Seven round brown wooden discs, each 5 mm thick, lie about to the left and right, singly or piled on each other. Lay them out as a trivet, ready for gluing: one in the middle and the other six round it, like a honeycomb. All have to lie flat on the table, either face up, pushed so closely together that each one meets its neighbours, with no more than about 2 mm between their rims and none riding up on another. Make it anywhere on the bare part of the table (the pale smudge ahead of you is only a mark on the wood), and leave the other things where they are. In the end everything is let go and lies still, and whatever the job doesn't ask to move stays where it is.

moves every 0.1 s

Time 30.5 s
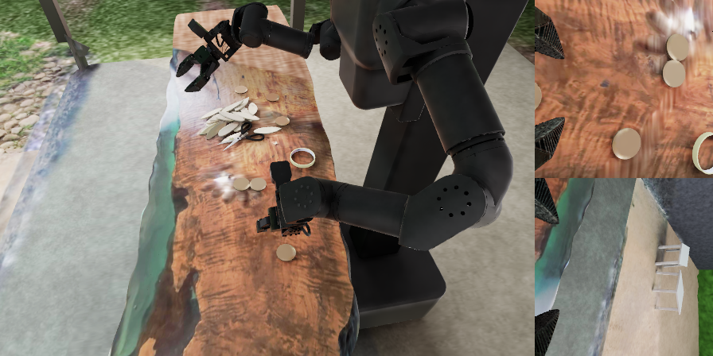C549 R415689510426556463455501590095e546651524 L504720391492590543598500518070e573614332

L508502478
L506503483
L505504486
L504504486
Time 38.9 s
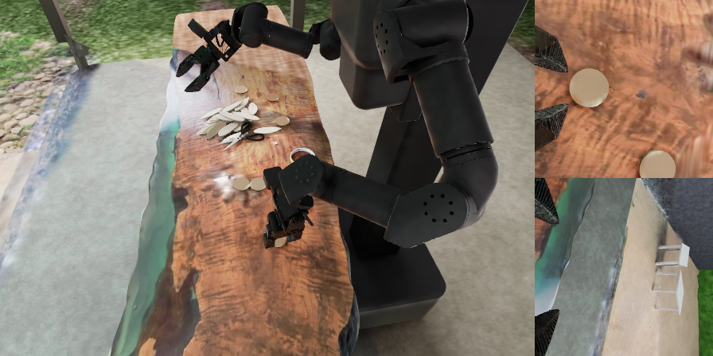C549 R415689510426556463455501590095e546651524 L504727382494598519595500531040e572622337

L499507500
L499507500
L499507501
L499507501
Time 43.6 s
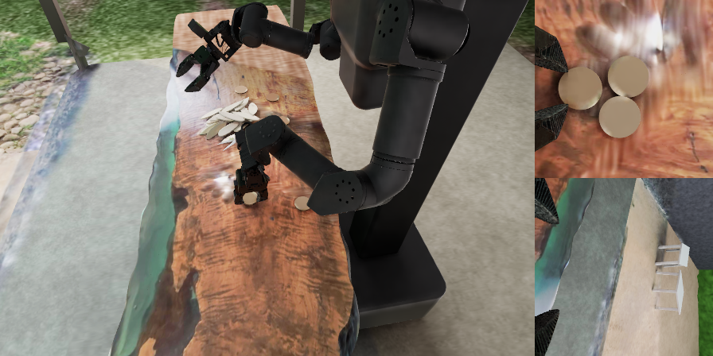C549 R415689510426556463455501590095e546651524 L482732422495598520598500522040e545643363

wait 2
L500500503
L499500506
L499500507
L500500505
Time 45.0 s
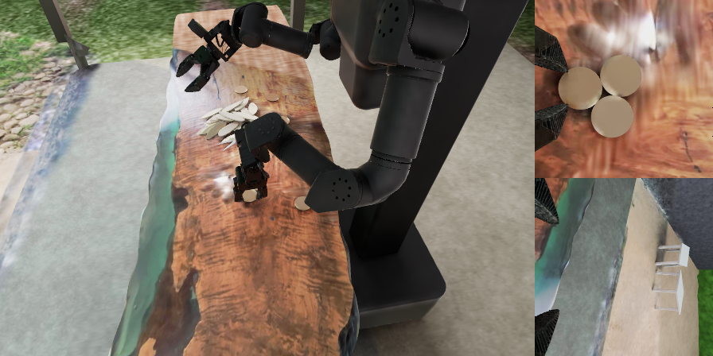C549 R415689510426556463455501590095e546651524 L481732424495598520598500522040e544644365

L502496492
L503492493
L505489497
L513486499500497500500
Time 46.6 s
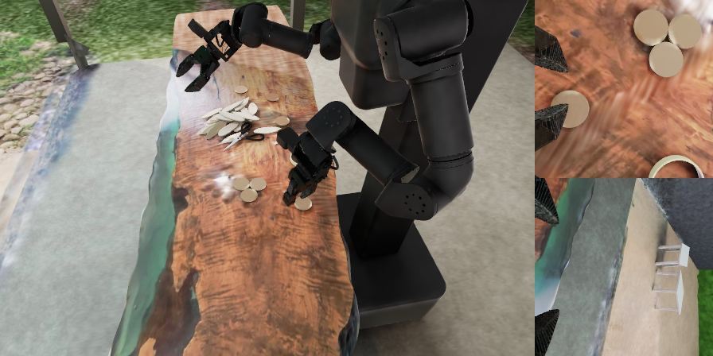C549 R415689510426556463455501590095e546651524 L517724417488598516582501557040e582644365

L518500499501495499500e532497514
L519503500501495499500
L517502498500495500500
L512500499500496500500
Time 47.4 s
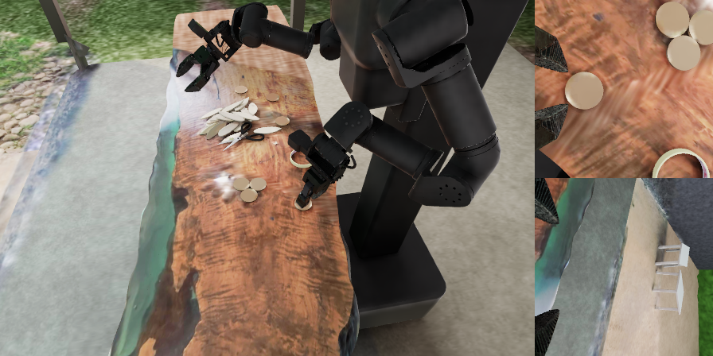C549 R415689510426556463455501590095e546651524 L526725417487598515576500565040e598641374

L509503497500497499500
L504501500
Le507499507
Le506499507
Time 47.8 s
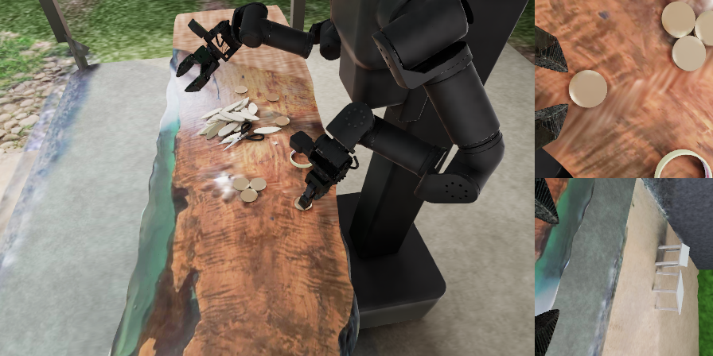C549 R415689510426556463455501590095e546651524 L527725416486598515575500567040e600640376

L502501500
hold
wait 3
L500507500
L500515500
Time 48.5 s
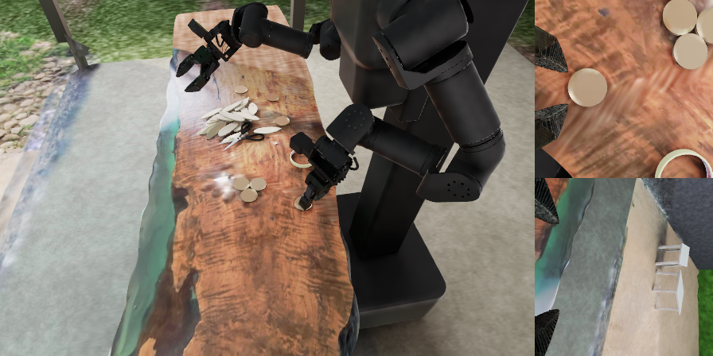C549 R415689510426556463455501590095e546651524 L528727417487598516575499567040e601640377

L500515499
L500512498e506500511
L499508499e506499511
L502506500
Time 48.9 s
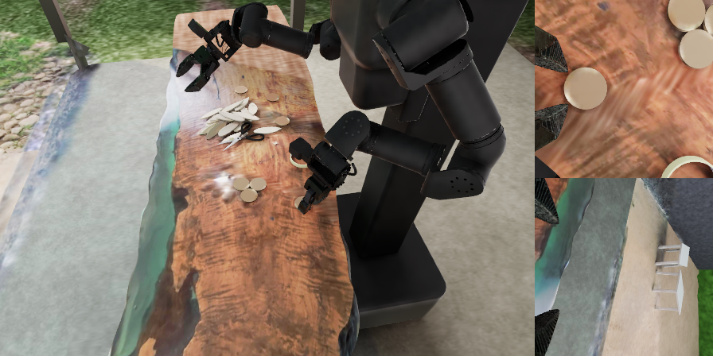C549 R415689510426556463455501590095e546651524 L527731416487598516574499567040e603640381

L501503499
hold
L496501502
L492500505
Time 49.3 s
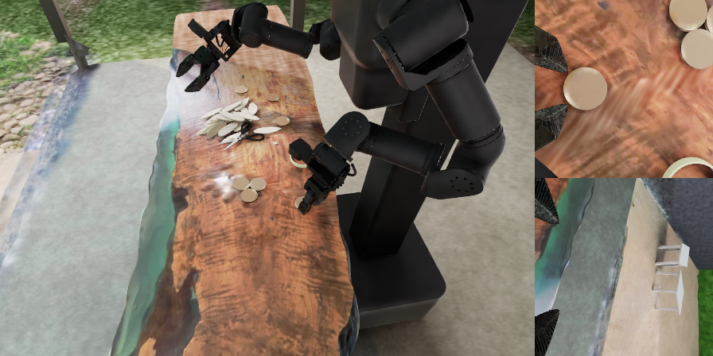C549 R415689510426556463455501590095e546651524 L527732417487598515574499567040e602641382

L488500506500499501500
L486500506
L483500505500498500500
L479500505500497500500
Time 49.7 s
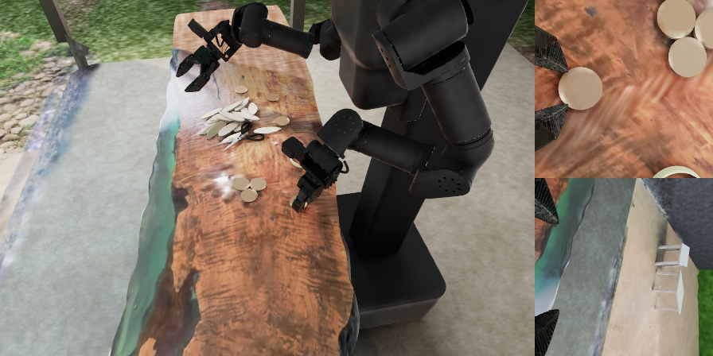C549 R415689510426556463455501590095e546651524 L523732418487598515573499568040e599644383

L475500506
L500500500500500500500
L500500500500500500500
L511502498
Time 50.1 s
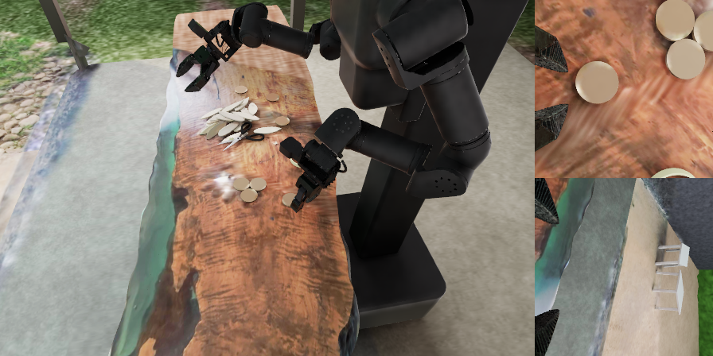C549 R415689510426556463455501590095e546651524 L522732419487598515572499569040e597645384

L497500501
hold
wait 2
L497499502500499501500
L495498503500497501500
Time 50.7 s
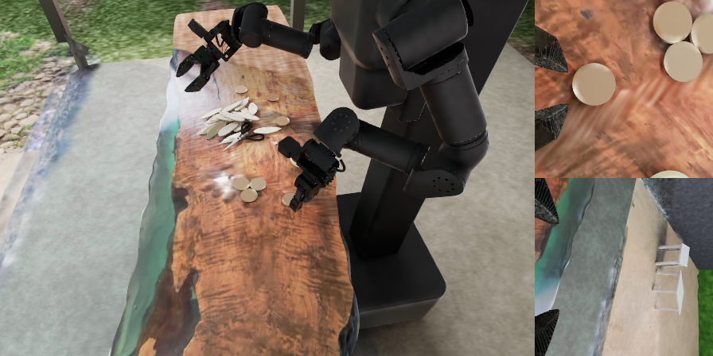C549 R415689510426556463455501590095e546651524 L521732419487598515571499570040e596645385

L494498504500497501500
L493499503499497502500
L493500503
L495501504
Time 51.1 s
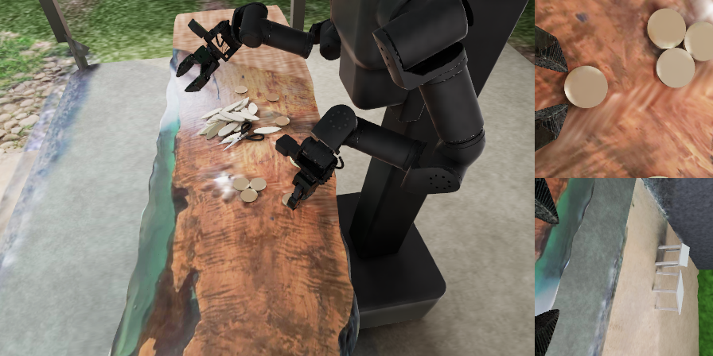C549 R415689510426556463455501590095e546651524 L519731420485598514569500572040e596646388

L493500503
L492500503
L494500503e497502508
L494500502e498502509
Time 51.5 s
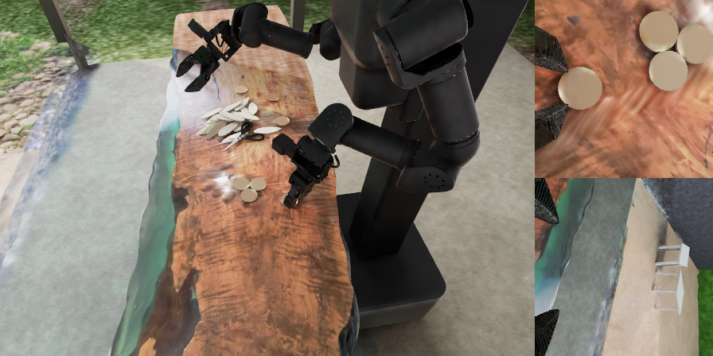C549 R415689510426556463455501590095e546651524 L516731422485598514569501572040e594647389

L494500502501499499500
L494500500
L492499499
L492499500499499501500
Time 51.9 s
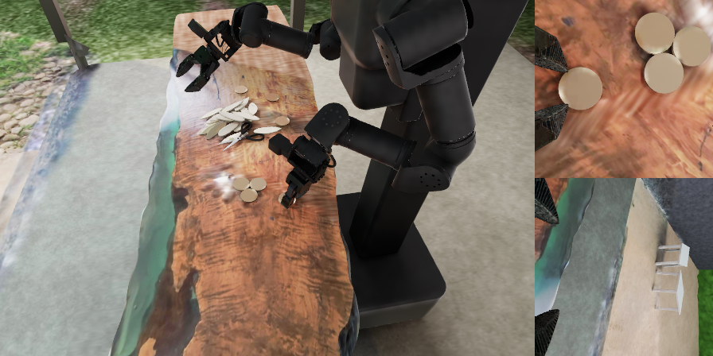C549 R415689510426556463455501590095e546651524 L514732422485598514568500573040e592648391

L492499501
L493500502500499500500
L492500501
L493499501
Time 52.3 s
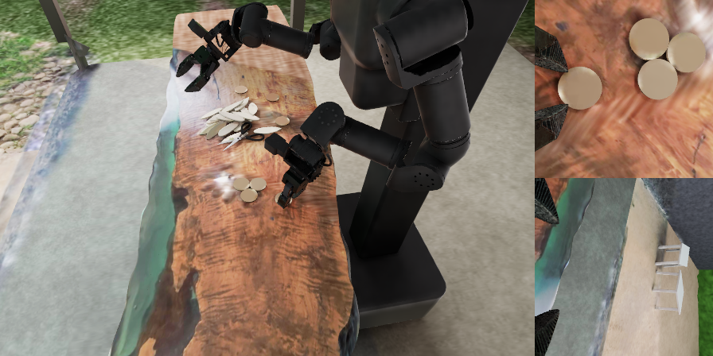C549 R415689510426556463455501590095e546651524 L512732423485598514568500574040e589649392

L493499501
L493500501500499500500
L492500501e496502507
L492499501
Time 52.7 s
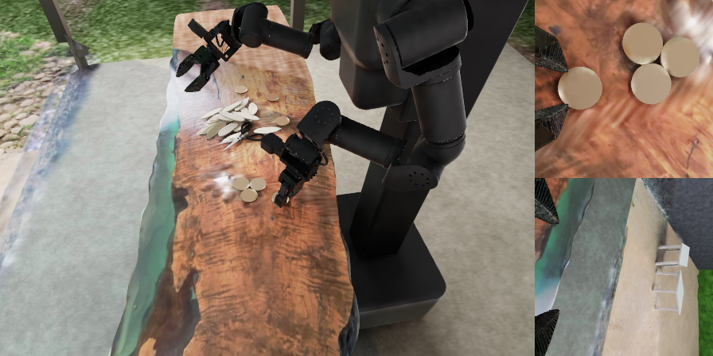C549 R415689510426556463455501590095e546651524 L509732423485598514567500574040e587650393

L493500501500499501500
L493500500
L493500501500499500500
L492499501
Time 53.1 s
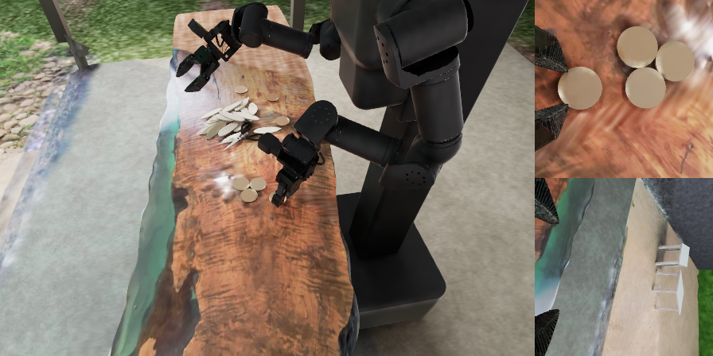C549 R415689510426556463455501590095e546651524 L506732424485598514566500575040e585651395

L492499501
L493499501500499500500
L493500501
L493499502
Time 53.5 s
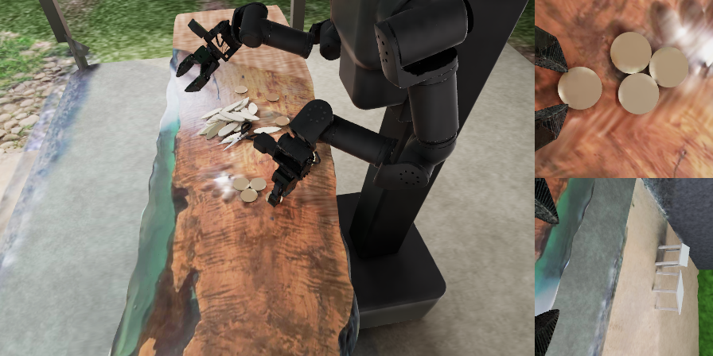C549 R415689510426556463455501590095e546651524 L504732424485598513565500576040e583651396

L493499502500499501500
L492500502
L493500501
L492499501
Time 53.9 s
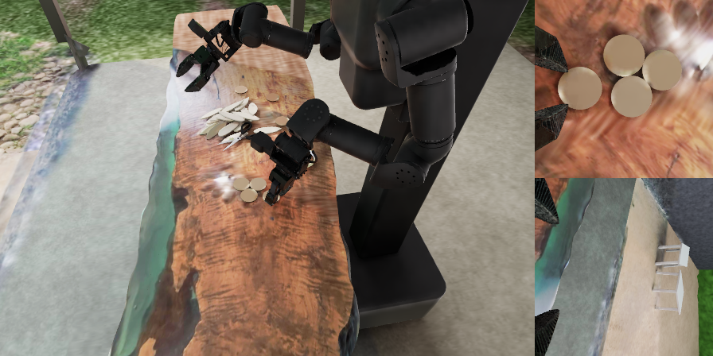C549 R415689510426556463455501590095e546651524 L501732425484598513565500576040e581652397

L492499502500499500500
L494500502
L496500501
hold
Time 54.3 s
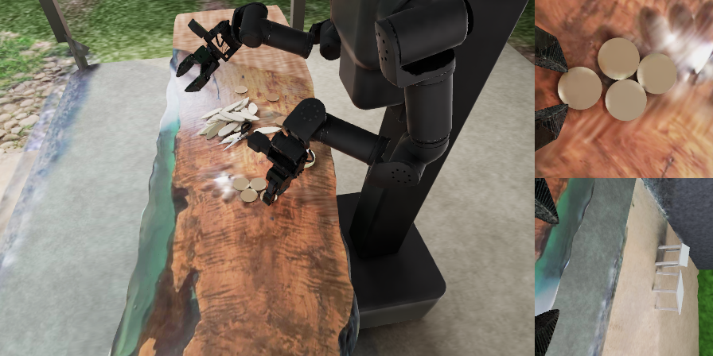C549 R415689510426556463455501590095e546651524 L500732425484598513564500577040e579652397

hold
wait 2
L497499501
L494499501
L495500502
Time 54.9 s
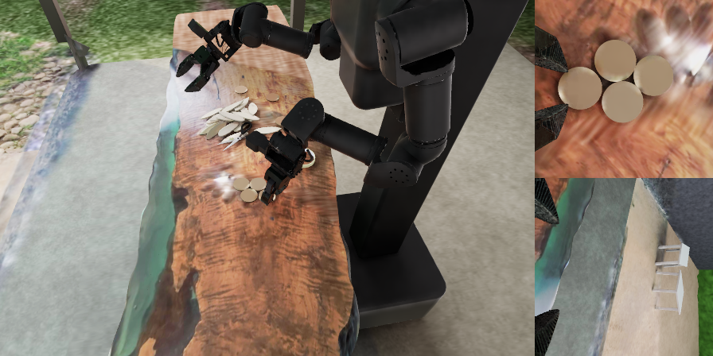C549 R415689510426556463455501590095e546651524 L498732426484598513564500577040e578653398

L496500502
hold
hold
hold
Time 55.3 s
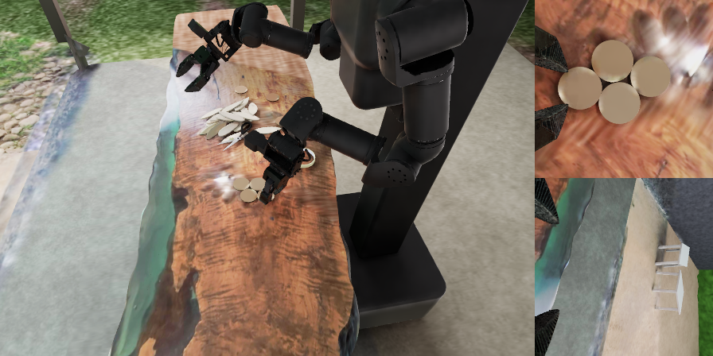C549 R415689510426556463455501590095e546651524 L497732426484598513564500577040e577653398

hold
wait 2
R500500500500500500476 L503498497
R500500500500500500476 L506496495
R500500500500500500479e501497515 L505486492501499501500
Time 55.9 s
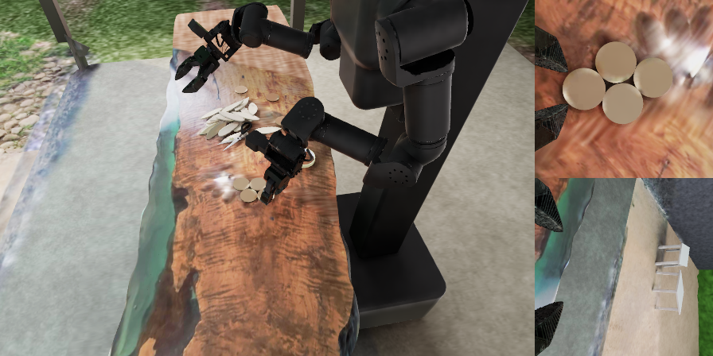C549 R415688510426556462456502590077e546651524 L499730425484598513564500577040e578653396

R500500500500500500489e502495519 L503477492502498502500
R502502502 L499474487502497504500
L498474483503497504500
Re501496513 L498477475503497504500
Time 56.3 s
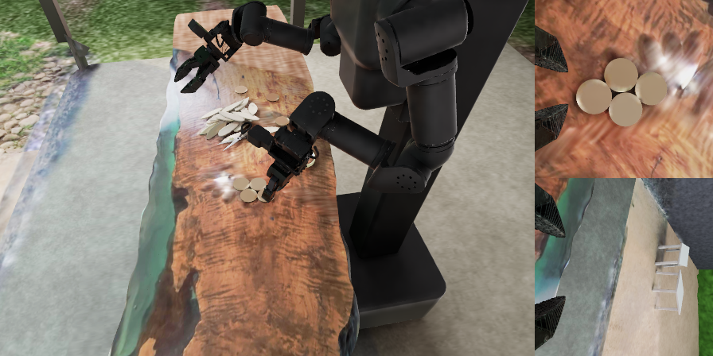C549 R415688510426556463456502590071e546650529 L498720420479596517561500579040e581651391

Re501495516 L497479470503497505500e520494493
R501501502 L498484469503497504500e523493497
L500488468503496503500
L498489466502496504500
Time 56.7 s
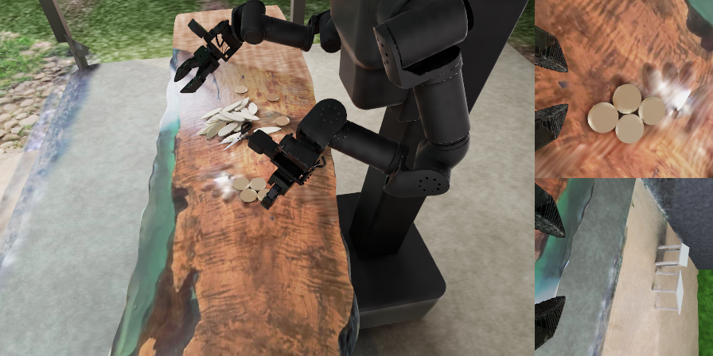C549 R415688510426556463455501590071e546648533 L497714409473594520558499581040e588649388

Re500496512 L497490463502496505500
Re500495514 L498491463502496504500
R501501502 L498491462501496504500
L497490464501497504500
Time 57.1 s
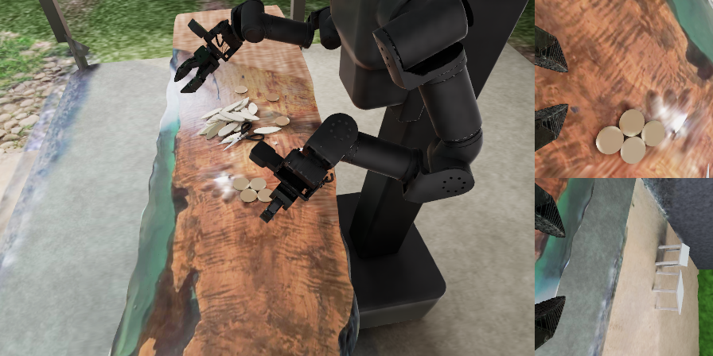C549 R415689510426556463456501590071e546647536 L496710396467592523555499584040e594646385

L498492467501497504500e511492486
L499494475501497503500e508493486
Re500496510 L499494479500498502500
Re500496511 L498495483500498502500
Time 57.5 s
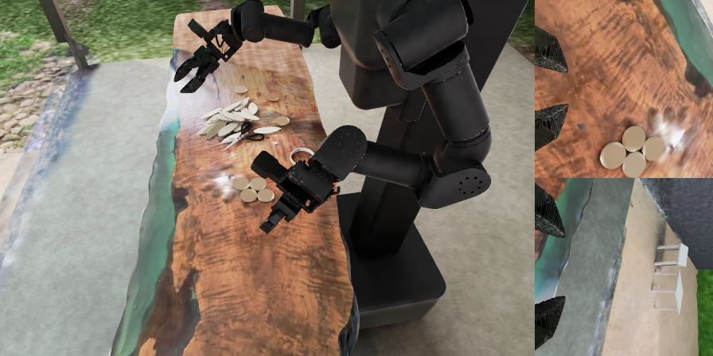C549 R415688509426556463456501590071e546647537 L495708387463590523552499585040e597644381

R501501502 L499495484501498503500
L500496488
L500497488e504496491
L499497491500499501500e503496490
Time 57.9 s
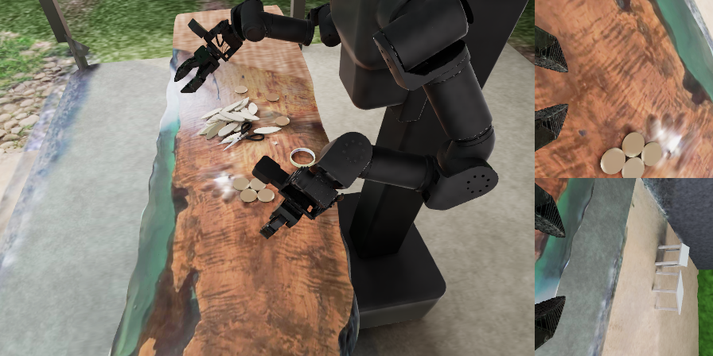C549 R415688510426556463455501590071e546646539 L495707383460589524551499586040e599643380

L499497489500499502500
Re500497507 L499497491
Re499497508 L500498490500499502500
R500501502 L500499494
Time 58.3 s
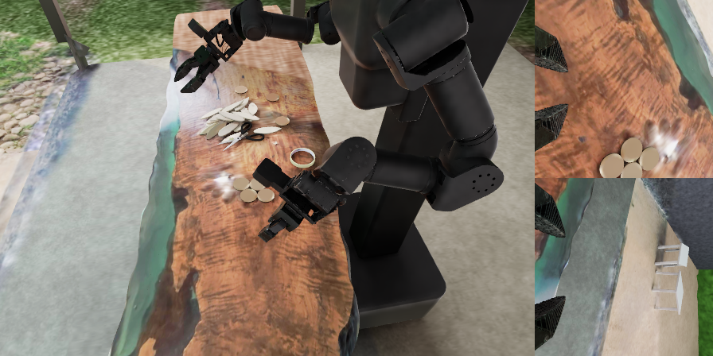C549 R415688510426556463455501590071e546645540 L494706380458587525550500587040e600642379

L502501496e502498496
Le500498495
hold
hold
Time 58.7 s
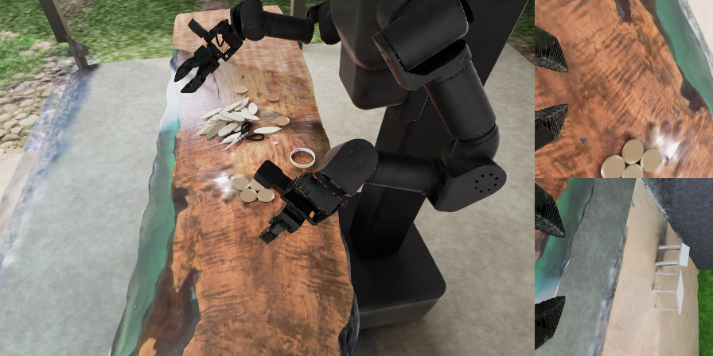C549 R415688510426556463455501590071e547645541 L494706380458587524550500587040e600642379

R510513514501502496500e505497506
R536544552504506487500e519488520
R571575600508512477500e534475537
R555555577507509483500e525480528
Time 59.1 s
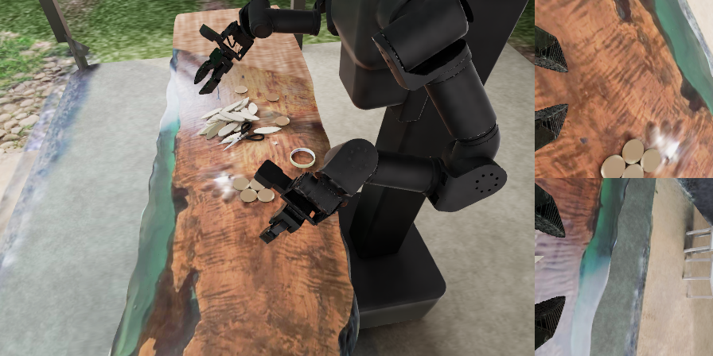C549 R428703528433568470463504593071e552641548 L494706380458587524550500587040e600641379

R569549588508510481500e526473531
R587544606508512477500e528462538
R568533587508509482500e521470528
R554516565507507487500e514474521
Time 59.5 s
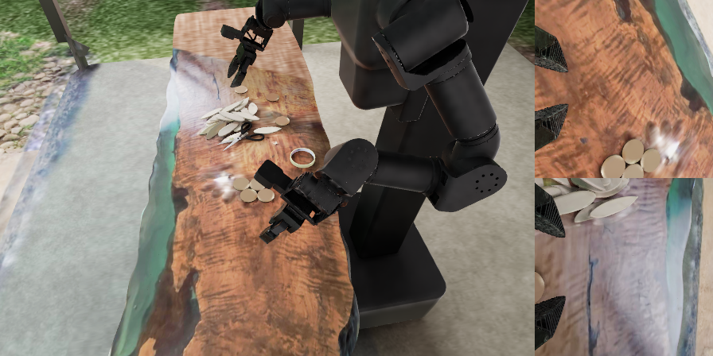C549 R455720563450586486477502597071e561630560 L494706380458587524550500587040e600641379

R542508548505506490500e511478516
R529506536505504493500e507486511
R508501508
hold
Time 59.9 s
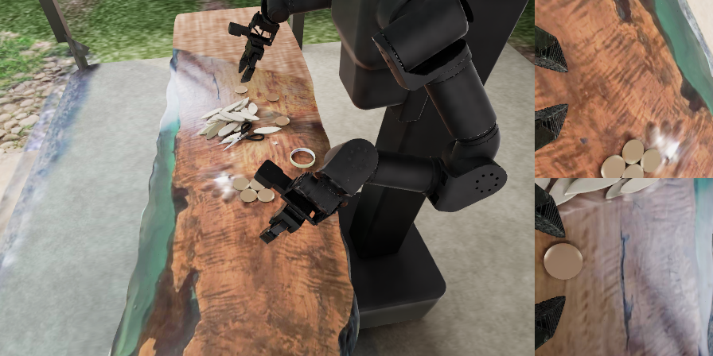C549 R465722574457590493482500598071e564624564 L494706380458587524550500587040e600641379

hold
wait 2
R500503499500500500492
R499506498499500500492
R499506498499500500494
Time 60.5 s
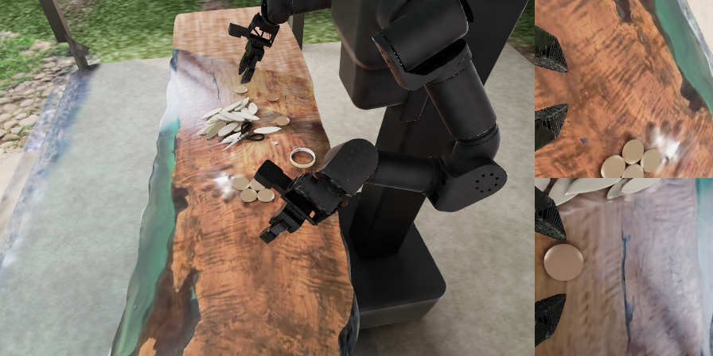C549 R465723574458590492482500598065e563625563 L494706380458587524550500587040e600641379

R498506498
R498506498
R498506498
R498506498
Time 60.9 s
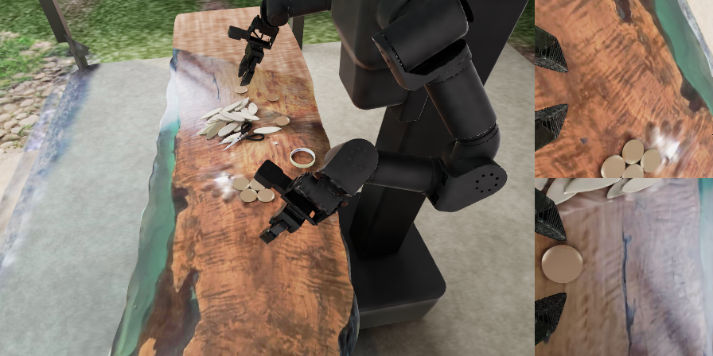C549 R465725573458590492482500598064e563626563 L494706380458587524550500587040e600641379

R498507498
R499506498
R499506498
R498507498
